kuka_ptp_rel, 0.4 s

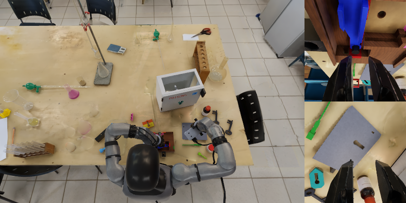R joints -87 -100 85 -5 6 -26 62, 257 -257 135, 19 8 -98, 76 61 19, 27. L joints -100 30 -92 -17 80 -45 -11, 187 -83 60, 2 -49 -87, 100 6 -1, 19. Camera -12 -25 1024, 44 1 -90, 0 -100 -1

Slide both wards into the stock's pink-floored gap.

R: PTP_REL {A1 -2.90, A2 24.06, A3 -1.25, A4 5.40, A5 -9.21, A6 -3.95, A7 0.70}
R: GRIP(26.5)
L: PTP_REL {A1 1.93, A2 23.74, A3 1.98, A4 -9.73, A5 -20.60, A6 2.17, A7 -11.65}
L: GRIP(17.6)
